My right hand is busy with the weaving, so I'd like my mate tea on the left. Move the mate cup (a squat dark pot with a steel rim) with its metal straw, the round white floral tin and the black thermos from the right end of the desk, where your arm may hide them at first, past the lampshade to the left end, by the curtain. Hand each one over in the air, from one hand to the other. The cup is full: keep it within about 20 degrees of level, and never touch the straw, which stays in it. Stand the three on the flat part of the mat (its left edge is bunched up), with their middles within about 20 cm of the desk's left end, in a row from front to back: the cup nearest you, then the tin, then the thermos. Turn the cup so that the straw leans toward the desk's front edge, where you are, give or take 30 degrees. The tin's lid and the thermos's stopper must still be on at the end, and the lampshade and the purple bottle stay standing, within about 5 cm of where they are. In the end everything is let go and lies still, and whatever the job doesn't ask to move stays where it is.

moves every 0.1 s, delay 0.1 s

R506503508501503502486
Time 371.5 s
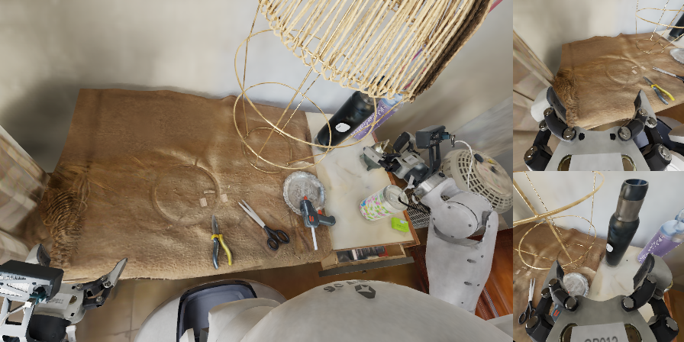C557 R619612353458525587590498544126e652634230 L464635279513524596599498487126e494596153

R512507515502506503486
R514512524503507504491
R513513527504507503500
R508510518502505502500
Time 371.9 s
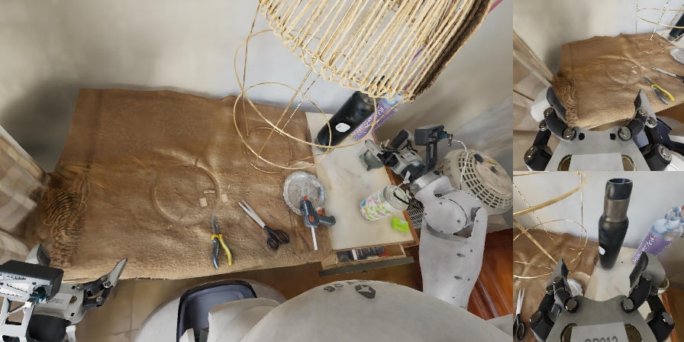C557 R624614358463521591592498538113e650635231 L464635279513524596599498487126e494596153

R502509515502503502500
R501508517502503502500
R500510517501503502500
R500507514502502501500
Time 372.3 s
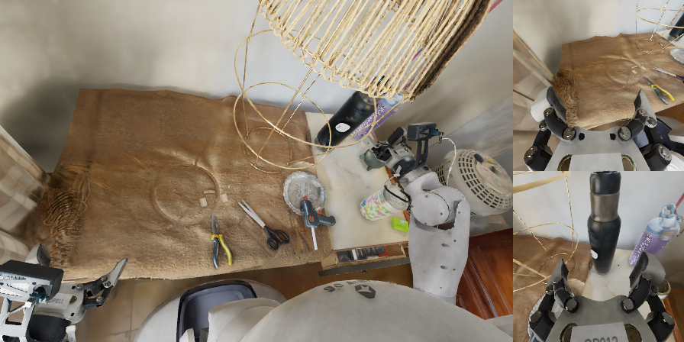C557 R627619366469517594595499532113e647636234 L464635279513524596599498487126e494596153

R499504508
R499504506
R498503507501501501500
R498504507
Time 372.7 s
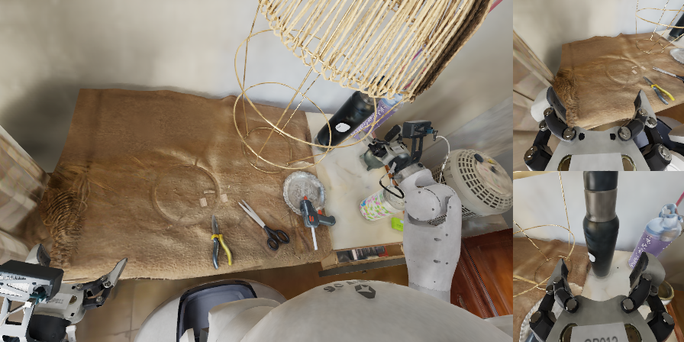C557 R627620370470515594595499530113e646637236 L464635279513524596599498487126e494596153

R497504507
R498503507501501500500
R498503507
R498503504
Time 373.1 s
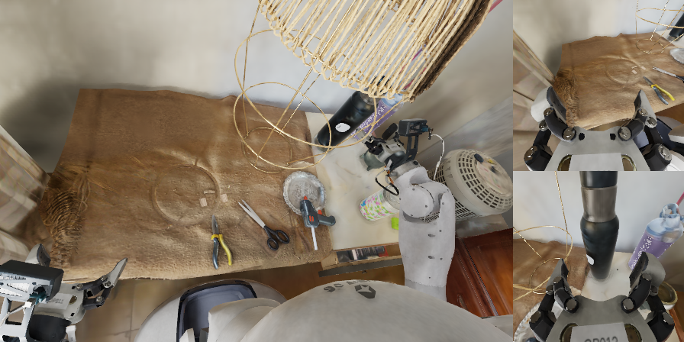C557 R626622373472514595596499529113e645637238 L464635279513524596599498487126e494596153

R499501502
hold
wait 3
R498503505
R496506510
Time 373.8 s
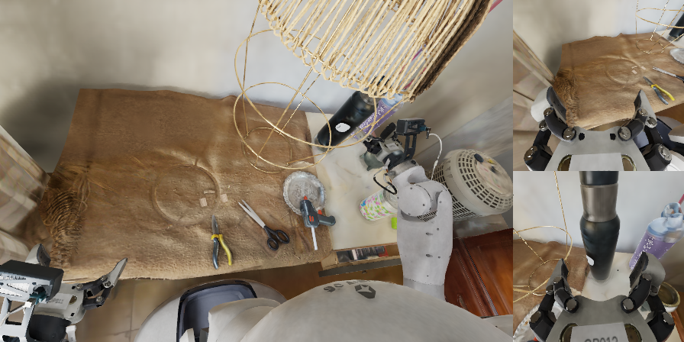C557 R626622374472514595596499529113e645638239 L464635279513524596599498487126e494596153

R492510519500501501500
R490511527500502501500
R487509532
R487504534500501500500
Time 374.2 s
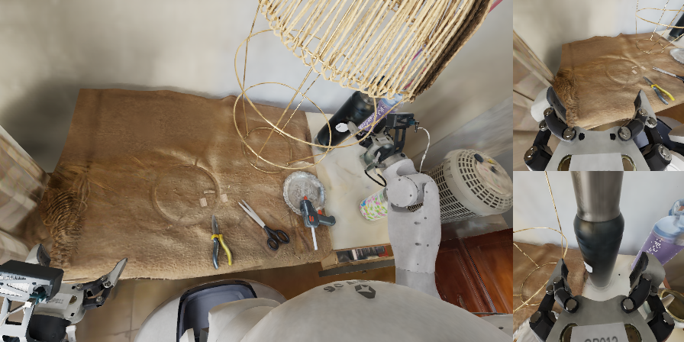C557 R623626382473514595596499527113e642638246 L464635279513524596599498487126e494596153

R489501531
R491499526500501500500
R496499515500501500460
R498499505500500500460
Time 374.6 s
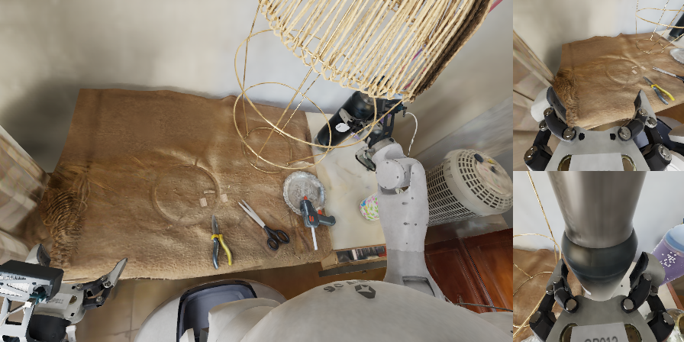C557 R620627393475514596597499525107e640636256 L464635279513524596599498487126e494596153

R500500500500500500460
R500500500500500500460
R500500500500500500460
R500500500500500500460
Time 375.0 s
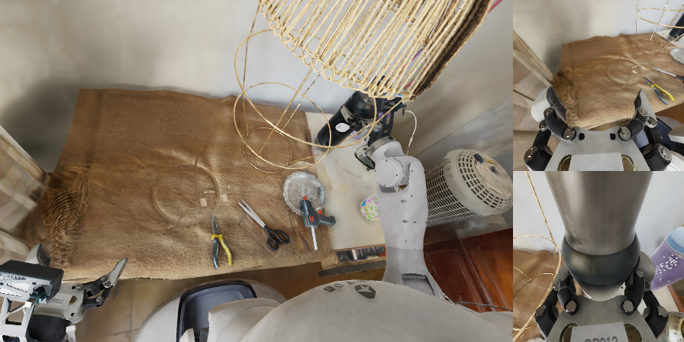C557 R620627394475514596597499525093e639636257 L464635279513524596599498487126e494596153

R500492500
R500483500
R500470500
R500458501
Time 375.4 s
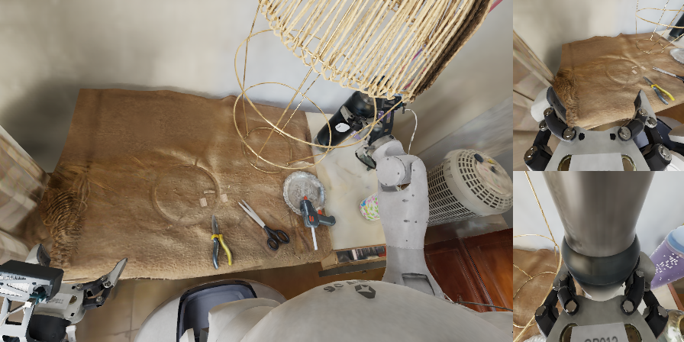C557 R620627394475518595597500525093e639636258 L464635279513524596599498487126e494596153

R502460502505500501490
R503472502505501501490
R502486501503501500490
R501487501
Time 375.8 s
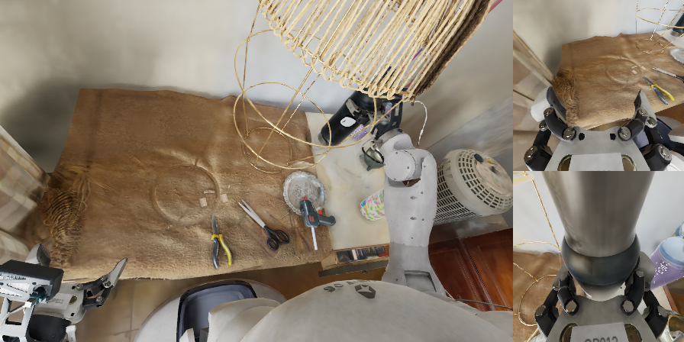C557 R620620394476517595597500525093e640635260 L464635279513524596599498487126e494596153

R500486501503499501490
R500486501503500501490
R502488501
R501493500
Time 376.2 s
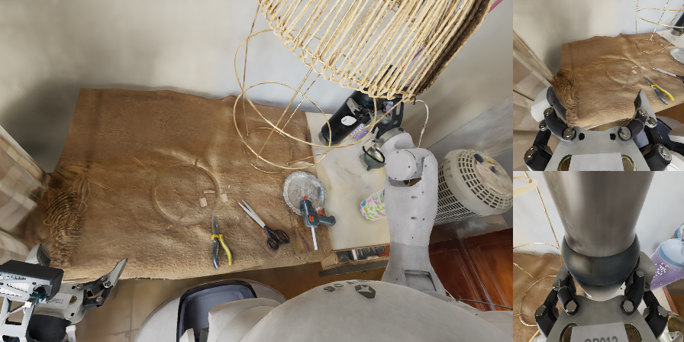C557 R620618394475516596597500525093e640635260 L464635279513524596599498487126e494596153

R500497500
hold
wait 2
R503496497500498500490 L502500500500501501500
R505494494500496500490 L504499501501502502500
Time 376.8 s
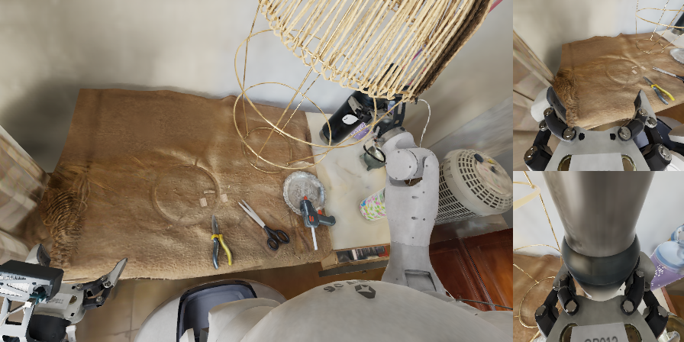C557 R620616394475515596597500526093e640635260 L464635279513524596599499487126e494596153

R511489486500493499490 L508498502501503501500
R514487479499489499490 L511498502501504500500
R517484475500488499490 L515498503501505500500
R518484473500488499490 L517498503502506499500
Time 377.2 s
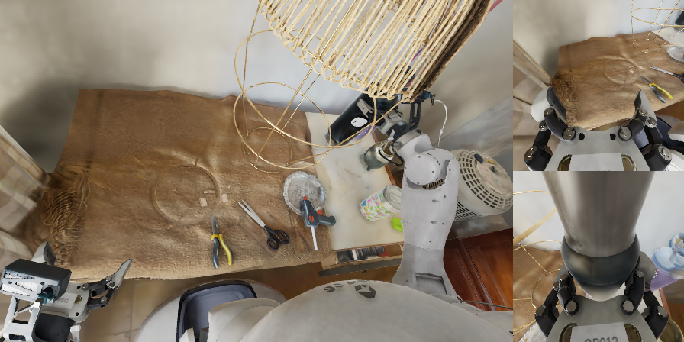C557 R622610387462514591592500538093e646633258 L467635279516523596599500483126e494596153

R515487470499488499490 L518497503502506499500
R513489469499489499490 L517498504502506500500
R510491467499489500490 L518497504502507500500
R507494466499489500490 L519496504502507499500e488497499
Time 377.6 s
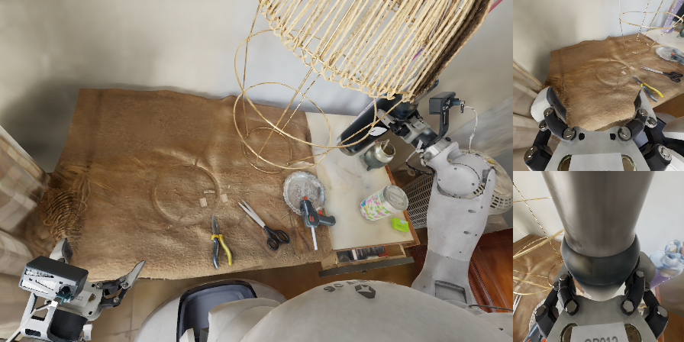C557 R626604377448514584585499553093e654630254 L472634280523521595597500476126e493596153

R504497465499490499490 L518497503502506499500e487496499
R501499465499491499490 L519498503501506499500
R497501464499491499490 L519498503501506499500
R496503464499491499490 L519497503502507500500
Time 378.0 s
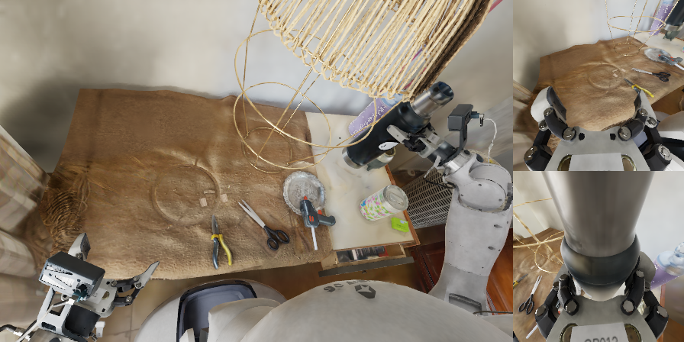C557 R626600361434513574575499567093e660628245 L480633281532519593594500467126e488595153

R493505465499492499490 L518496504502507500500e485499501
R491506466498493500490 L518497504502507499500e483498501
R488507466498493500490e506497474 L519497503502507499500
R487509466499493500490e504497473 L518498503502506499500
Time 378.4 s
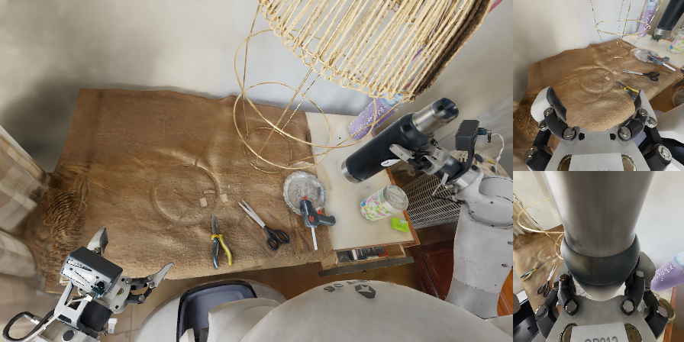C557 R621600347426514566566499575093e661627237 L487632282541516590591500458126e484595154

R485510467499494500490 L518497503501506499500
R483509468498494500490 L518497503501506499500e484499503
R482509469498494500490 L519497503502507499500e481499504
R481510470499494500490 L519497503502507499500
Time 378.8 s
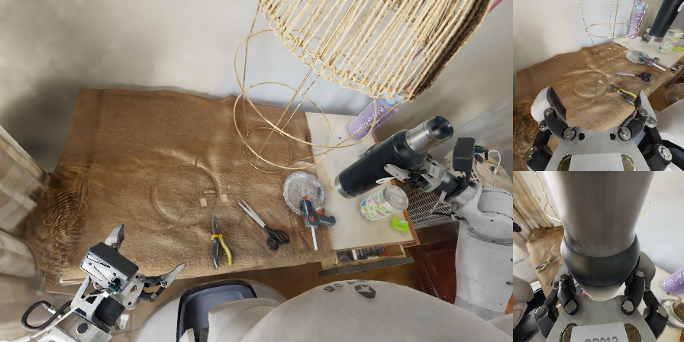C557 R614602334420514558559498581093e661627227 L494631283548514586587500451126e480596155

R480511470498493501490 L518498503501506499500
R478511470498493501490 L518498503501506499500
R477511472498493500490 L519498503502507499500e483502507
R476510473498493500490e499496482 L518497503502507499500e481502508
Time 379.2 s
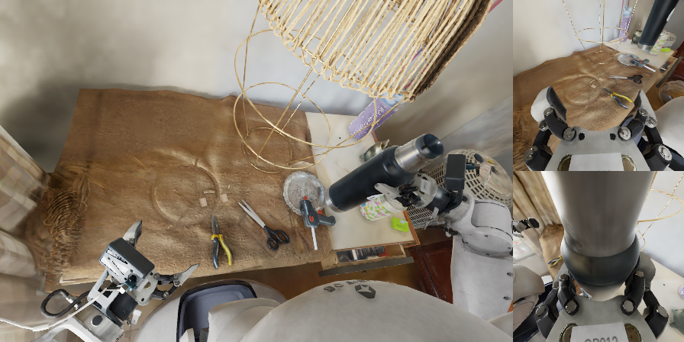C557 R605604323415514550551498586093e659628220 L501630284556511582583500444126e476598158

R474509473498492501490e502495485 L518498503501507499500
R473509473498491501490 L518498503501506499500
R472508475498490500490 L518498503501506499500
R471507477498490501490 L518498503501507499500e485504510
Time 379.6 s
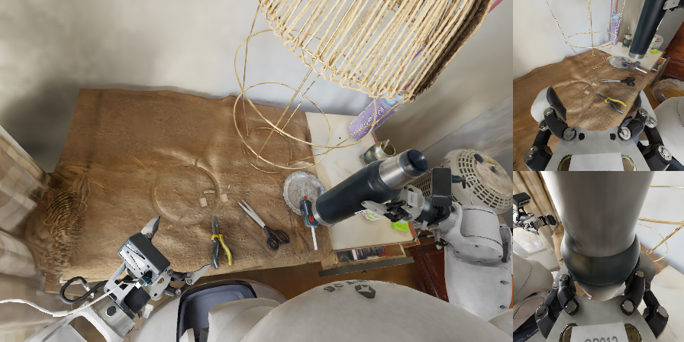C557 R594606313410514540540498591093e659627216 L508629285563509577578500437126e470599161

R469506478499490501490 L518498503502507499500e483504511
R468505479499489501490 L518499503501506499500
R467502481499489501490e508497512 L518498503501506499500
R466503482499489501490e510496515 L518498503501506499500
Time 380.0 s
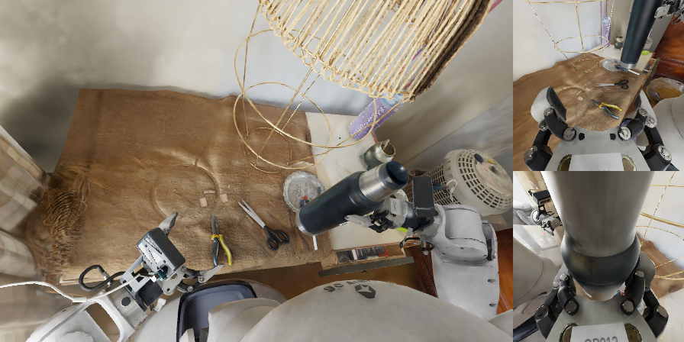C557 R581608306405514527527498596093e659627218 L515628286569506572572500430126e466602165

R465504483498489501490 L517498502501507499500
R465504485498490500490 L517498502501507499500e485505514
R465503487499491500490 L517498503501506499500e484505515
R464503488499492501490 L518499503501506499500
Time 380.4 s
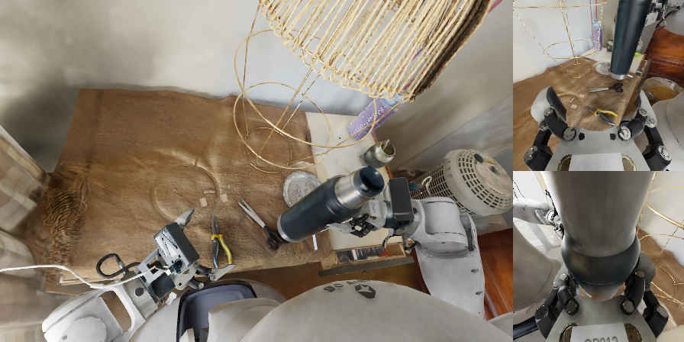C557 R568609300402515514514498599093e661627226 L522627287576504565565500424126e462605170

R464505489498493501490 L518499503501506499500
R466506492498494501490e494505523 L516498502501506499500
R478504495498496500490e500500517 L510499501501504499500e489502511
R482504495498497500490 L508500501501503499500e488500510
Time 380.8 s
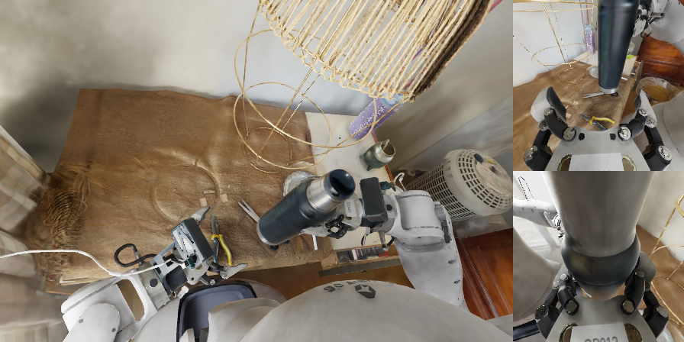C557 R555610298401514505505498600093e658630234 L529626287580502560560500420126e460608175

R481506496 L508500501500503500500
R481506496 L507499501500503499500
R484504497e496502508 L505500501
R490503498498499500490e502498508 L503500500
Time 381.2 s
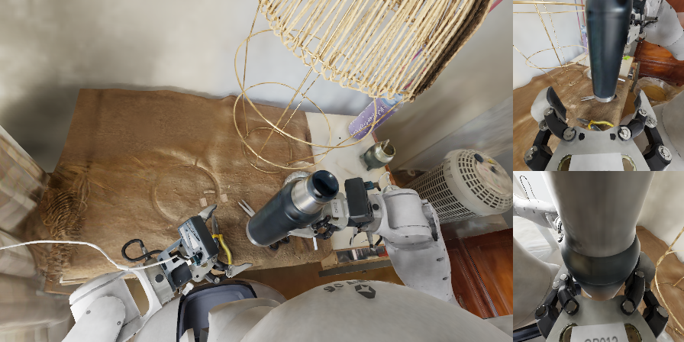C557 R548611297401515504504498600093e656632238 L531626288582501557557500418126e457608178

R493504497 L503500500e493498504
R493505498 L503500500500501500500e492498505
R492505499 L504499499
R492504499 L503499500501502500500
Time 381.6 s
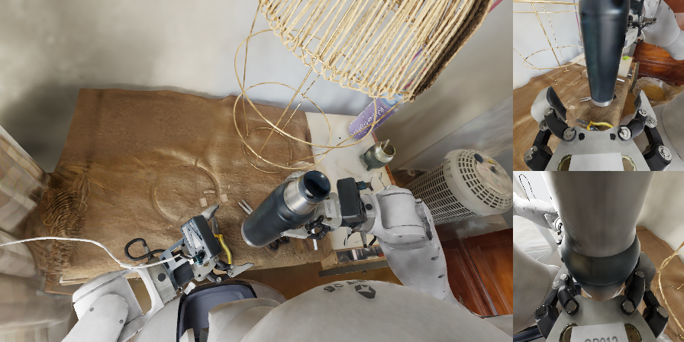C557 R545612296401515503503498600093e656632240 L532626288583501556556500417126e456608179

R492504499e500500504 L503500500
R492504498e501499504 L503500501
R494503498 L503500500
R497503498 Le495499503
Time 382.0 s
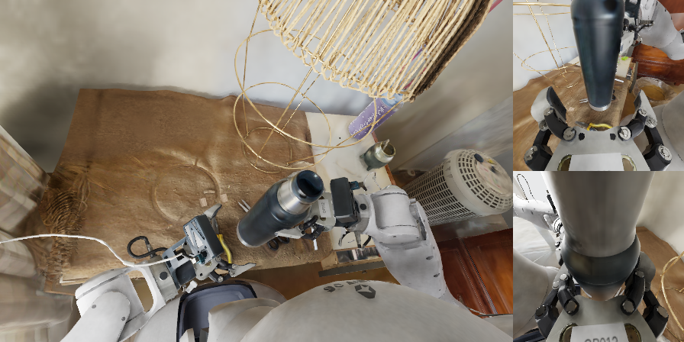C557 R542612296401515503503499600093e655632242 L533625288584500555555500416126e455609180

R498502499 Le495498503
R498502500
R499501499
R499501499
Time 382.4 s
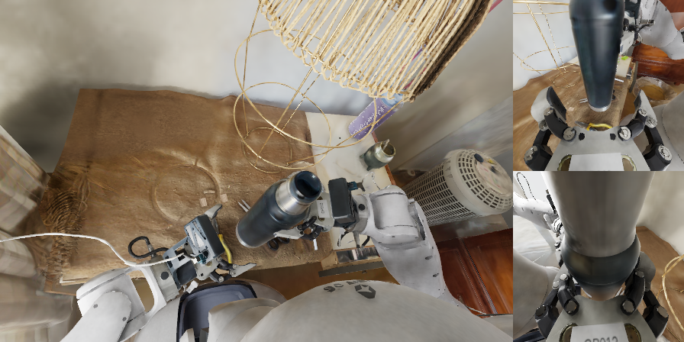C557 R542613296401515503503499600093e655632242 L534626288584501555555500416126e454608181

hold
hold
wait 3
L503500502
L507500505
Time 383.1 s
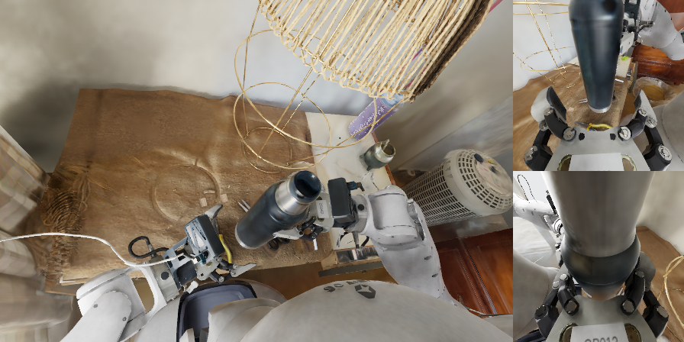C557 R542613296401515503503500600093e655632242 L534625288584500555555500416126e455609181

L516500512
L522499516
L516498511
L514499510
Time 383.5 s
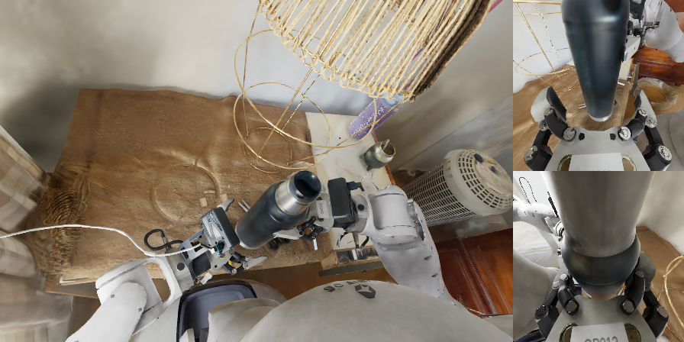C557 R542613296401515503503500600093e655632242 L540625292584500555555500416126e458614185

L515502511
L515500511
L512500509
L507501506
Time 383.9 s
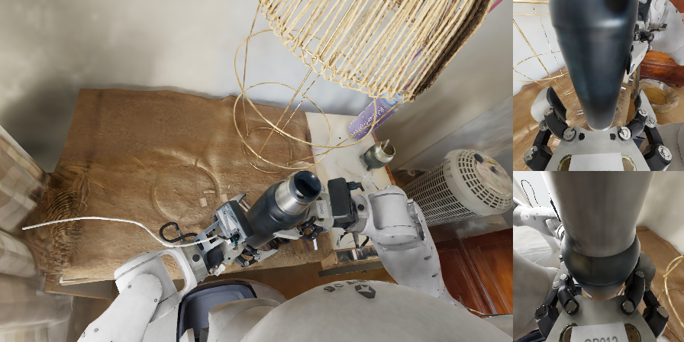C557 R542613296401515503503500600093e655632242 L546625295584500554554500416126e461618189

L506501505499500500484
L506502505499500500484
L506500505500500499490
L506501505
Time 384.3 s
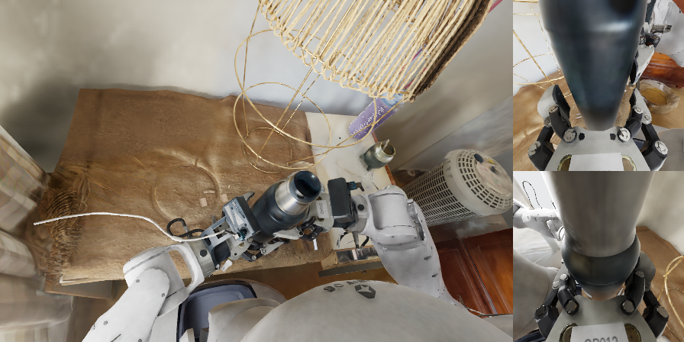C557 R542613296401515503503500600093e655632242 L548625297584500554554500416112e463620191

L506502505
L506502504
L504501503
L502501502500500501460
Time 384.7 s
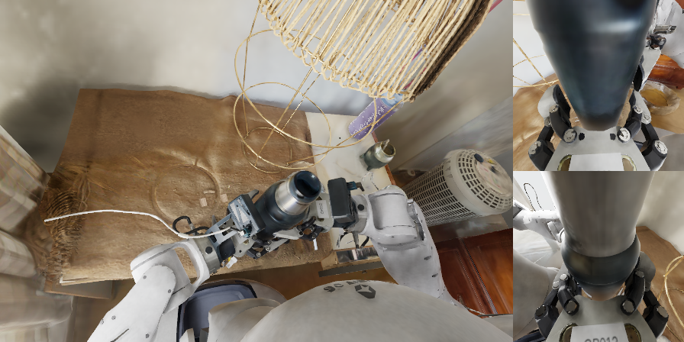C557 R542613296401515503503500600093e655632242 L551625298584500554554500416111e464622192

L500501501500500501460
L500501501500500500460
L500501501500500500460
L500501501500500500460
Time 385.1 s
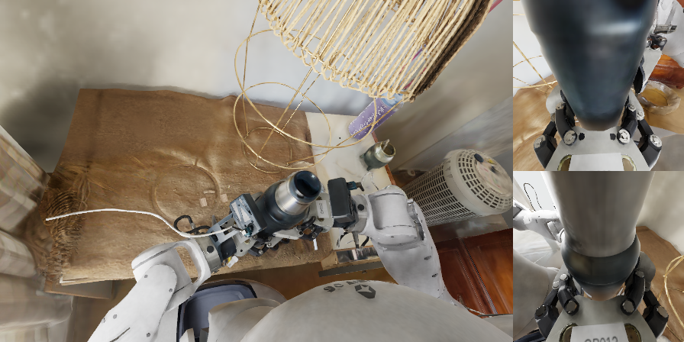C557 R542613296401515503503500600093e655632242 L551625299584500554554500416091e465622193

L500501501500500500460
hold
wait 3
R500500500501500500518
R500500500501500501518
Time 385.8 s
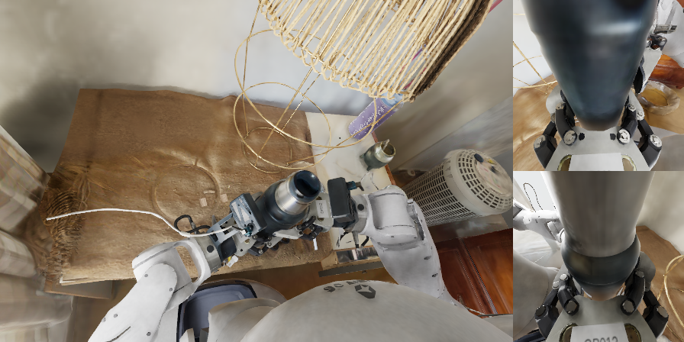C557 R542613296401515503503500600093e655632242 L551625299584500554554500416091e465622193

R500500500500500500516
R501507502 L501491499
R501506502 L501491499
R501504502 L501493499
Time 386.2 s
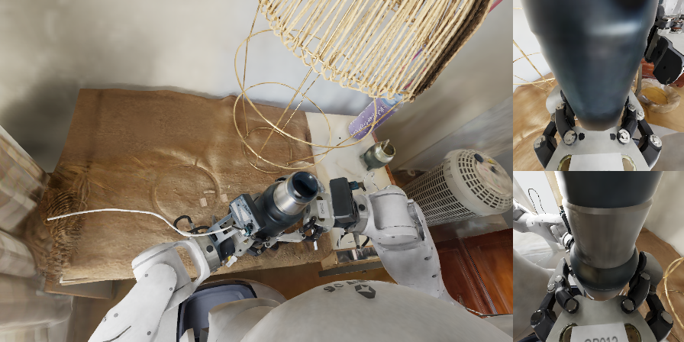C557 R542612296401513503503500600109e654632242 L551627299584502554554500416091e465622193

R501503501 L500497500
R505502501500500500517 L497498499
R509502501500500500517 L493499498
R520503501500501500511 L484499497500499500490
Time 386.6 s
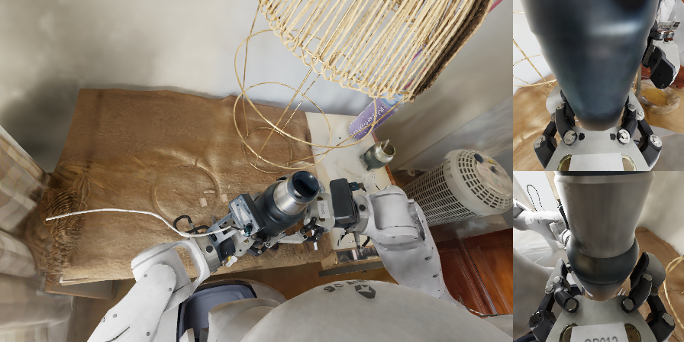C557 R542612296401514502502499600115e655632241 L551626299584500554554500416091e465622193

R529505500500502500500 L477500498
R534510498500504501500e528479469 L472500502500497501490
R534514497499506502500e524478461 L470501505500495501490
R532521495499507501500 L470501509500494500490
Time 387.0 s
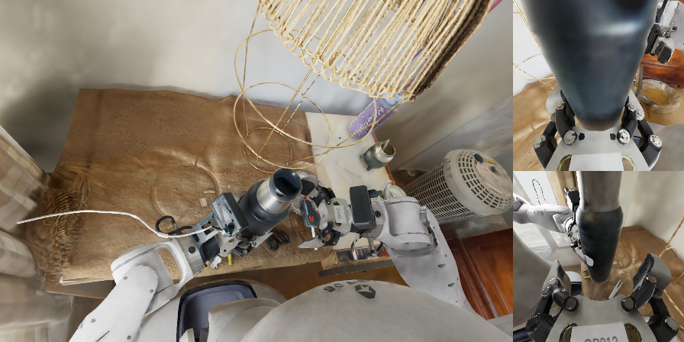C557 R554614295401512506506498600125e662626231 L541625299583500556556500417091e460619190

R531523494499509502500 L470501512500493500490
R529523494498511503500e497486445 L470503515499493501490
R528524494498512503500e495483449 L471503515499493501490
R527526493499511503500 L472502516500492501490
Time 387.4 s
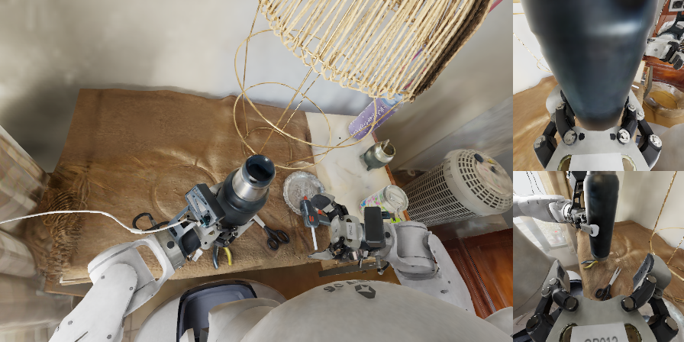C557 R565623293402509519518498598125e662621211 L530625304577500563563499423091e459617189

R527526495499512503500 L471503517500492501490
R529525498499514503500e485483459 L471503517500492500490
R531523499499515503500e495477468 L471501517500491500490e505504500
R532522498498514501500 L471500517500491500490
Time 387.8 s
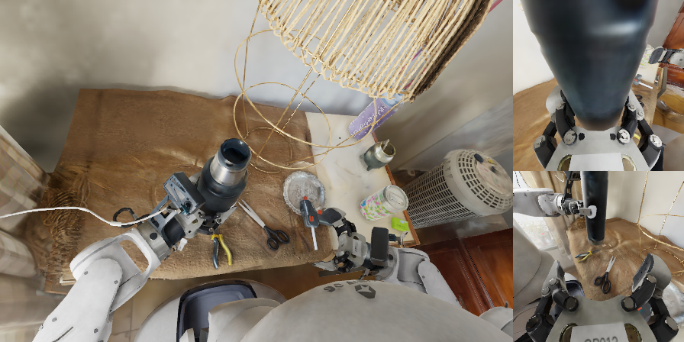C557 R576632291406504535535498594125e655616194 L520626310570500571571500430091e458617189

R534520500498514501500 L471501516500491500490
R535516503499513501500e505477485 L470504516500491501490
R537514505499513500500e513475491 L470502516500492501490
R536513503499512499500 L470501516500492501490
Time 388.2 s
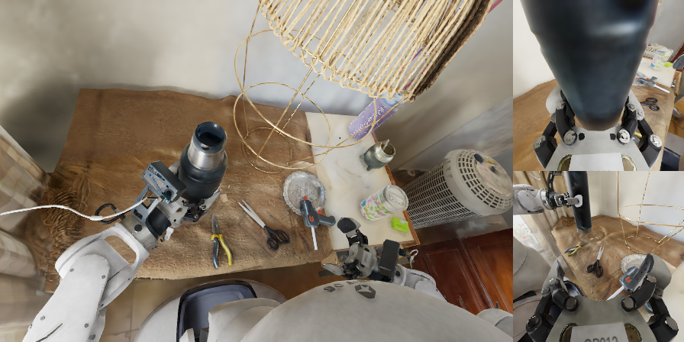C557 R589639291415502552552499585125e653608185 L510626317562500579579500438091e460618189

R536511505499513499500 L470501516500491501490
R537509507499513499500e501485492 L470503515499491500490
R538508508499512499500e502486494 L470503515499491500490
R537509506498511499500 L469502516500491501490
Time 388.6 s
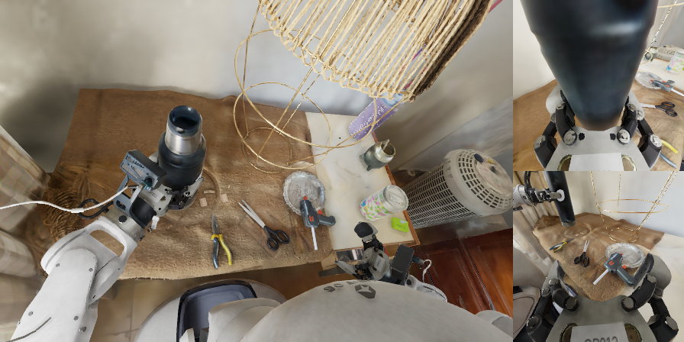C557 R602642293424503565565499576125e654603182 L500626322554500584584499446091e460619190

R537507508499513499500 L469502516500491501490
R537507508499513499500 L469502515500491500490
R537507509499512499500 L469502515500491500490
R538507510498512499500 L469501515500491501490
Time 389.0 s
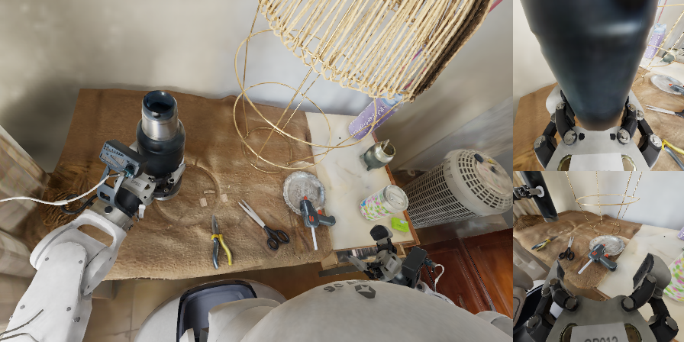C557 R618645296437505577577500563125e651601180 L488627329542500591591499458091e461620193

R537507510498512499500 L469500515500491501490
R536508511499511498500 L469500515500491501490
R536508513499511498500e490511500 L469500515500491500490
R536508514499511499500e491513501 L469499515500491500490e506507512
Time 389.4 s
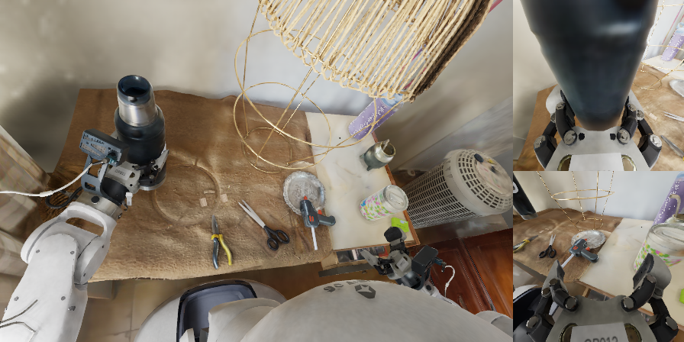C557 R632648299450508586586500551125e650602179 L477627335531500595595499469091e462622196

R536506515499511499500 L469499515500491501490
R535507516498510499500 L469499515500491501490
R532507515499509499500 L470500514500492501490
R521504510500506499500 L480500510500494501490
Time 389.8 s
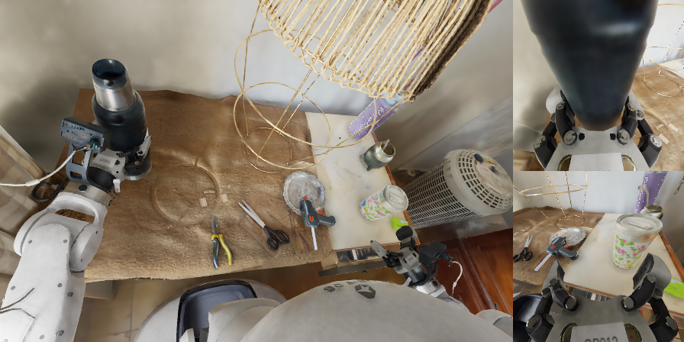C557 R646651305462511592593500538125e648606180 L467627341519500598598499481091e464624200

R517504509499505499500 L483502508500495501490
R517504509499505499500 L485503507500496500490
R517503509499504499500 L484504507500496500490
R514502507499503500500 L487502506500496501490
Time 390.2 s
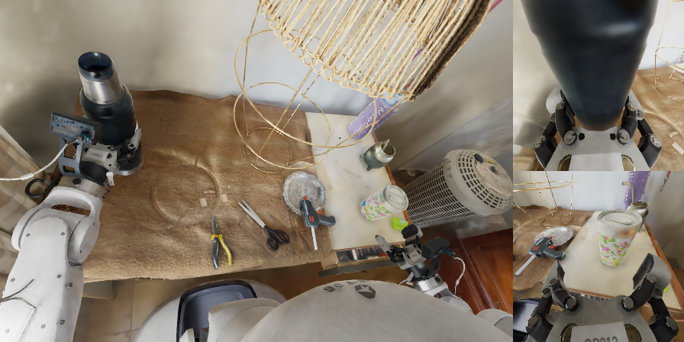C557 R653653308469513594595499531125e649608182 L461629344513501599599499487091e464625203

R509501505 L490500504
R507501504500502500500 L494502503
R508501504500503500500e497505502 L495504502
R508501504 L495504502
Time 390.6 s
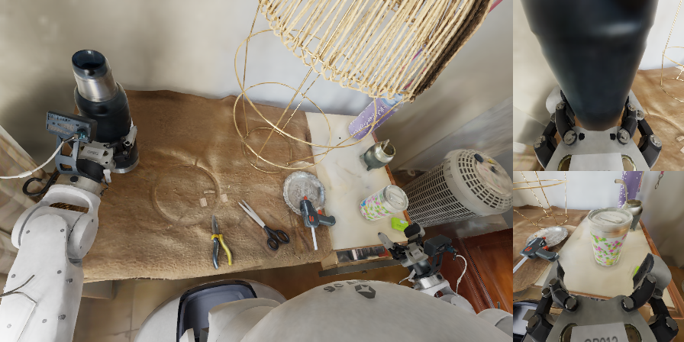C557 R656654309472513595596500529125e649609183 L458630345510501599599500490091e464626204

R508501504500502500500 L496504502500499500490
R507502504500502500500 L496504503
R507501504500502499500 L497504503
R505501503 L497502502
